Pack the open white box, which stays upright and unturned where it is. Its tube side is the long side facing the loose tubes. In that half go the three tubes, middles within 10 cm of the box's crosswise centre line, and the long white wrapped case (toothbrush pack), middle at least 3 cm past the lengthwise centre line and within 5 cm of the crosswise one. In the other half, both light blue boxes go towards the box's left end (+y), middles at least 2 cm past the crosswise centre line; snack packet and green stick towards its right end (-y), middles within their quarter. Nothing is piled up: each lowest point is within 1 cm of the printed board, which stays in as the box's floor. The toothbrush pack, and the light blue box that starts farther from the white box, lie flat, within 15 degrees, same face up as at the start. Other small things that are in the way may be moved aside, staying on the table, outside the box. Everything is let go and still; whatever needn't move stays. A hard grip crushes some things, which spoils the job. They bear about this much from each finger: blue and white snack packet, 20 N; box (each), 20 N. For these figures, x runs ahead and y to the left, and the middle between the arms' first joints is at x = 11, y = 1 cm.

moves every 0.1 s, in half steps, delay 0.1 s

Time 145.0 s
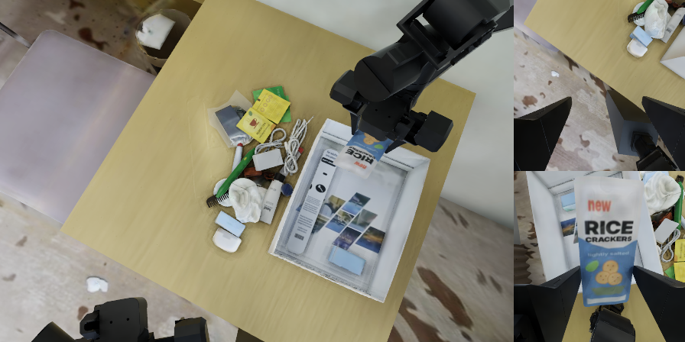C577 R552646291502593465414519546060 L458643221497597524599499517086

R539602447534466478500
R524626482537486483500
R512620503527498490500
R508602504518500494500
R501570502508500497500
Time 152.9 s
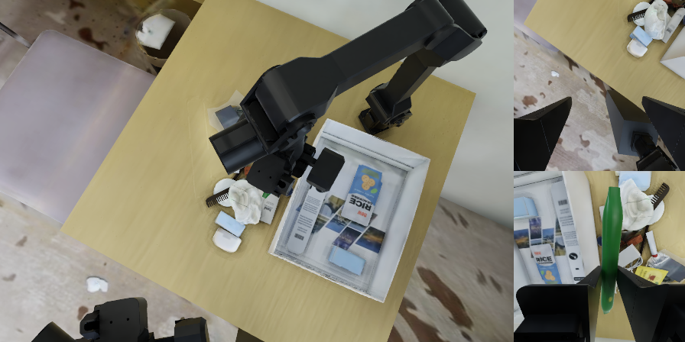C577 R516649287507599486414513549014 L458643221497597524599499517086

R611466472470488502500
R613524475490488480500
R608564479510490463500
R606586480516490464500
R603586482512492472500
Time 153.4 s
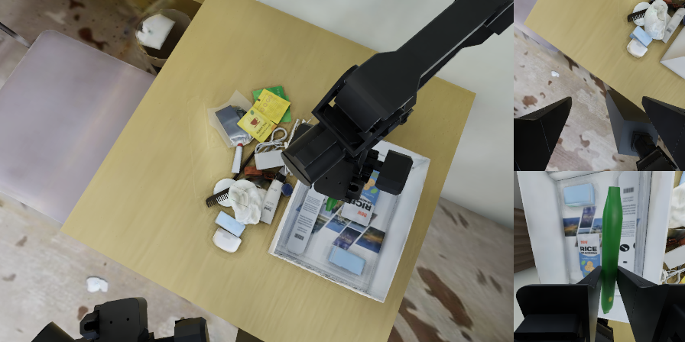C577 R541653282522596481413528541014 L458643221497597524599499517086

R601586479502492482500
R601586479497492485500
R583578482495494489500
R565568488496496491500
R531552492
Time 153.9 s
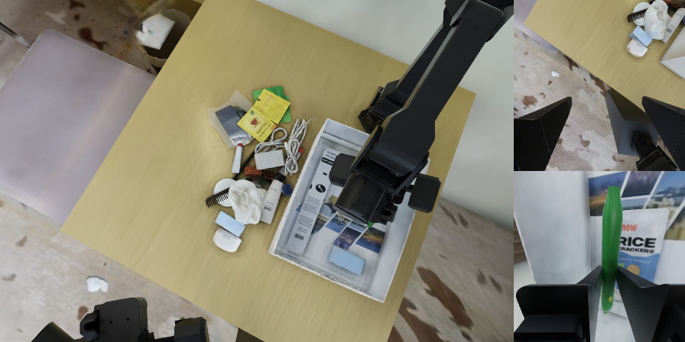C577 R565675277537592484416540536014 L458643221497597524599499517086

R510542497
R499522498
R499508498
R499498498497500500514
R499498498498500501509
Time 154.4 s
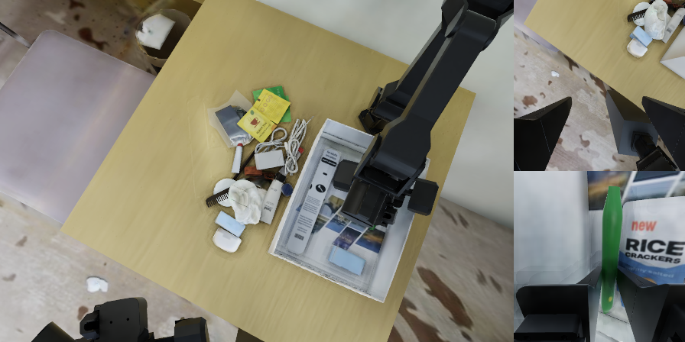C577 R567680277538591484416541536016 L458643221497597524599499517086

R500500500500500500505
R500500500500500500495
hold
hold
hold
